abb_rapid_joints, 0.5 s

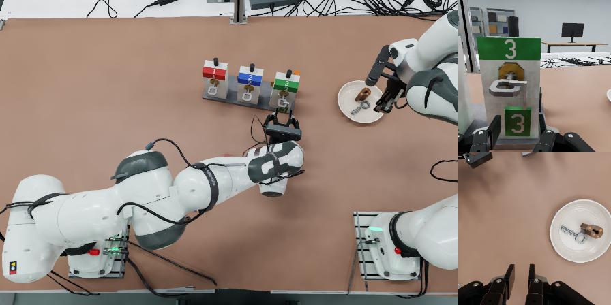R joints 35 -31 -18 -148 -12 119 -35, 370 -430 264, 0 -1 -100, 86 -51 1, 22. L joints -85 60 22 -82 93 131 -144, 446 -165 80, 96 -21 -18, -21 -98 0, 50. Camera -43 32 1043, 32 2 -95, 0 -100 -2
T_ROB_R: MoveAbsJ [34.9,-31.1,-18.4,-148.4,-12.0,119.5,-34.8], vmax, fine, tool0;
T_ROB_R: g_MoveTo 21.7;
T_ROB_L: MoveAbsJ [-85.3,60.2,21.8,-81.8,92.8,130.6,-143.7], vmax, fine, tool0;
T_ROB_L: g_MoveTo 50.5;

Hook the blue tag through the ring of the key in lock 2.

T_ROB_R: g_MoveTo 22.3;
T_ROB_L: MoveAbsJ [-92.3,47.0,21.6,-99.3,93.1,132.5,-138.8], vmax, fine, tool0;
T_ROB_L: g_MoveTo 72.2;
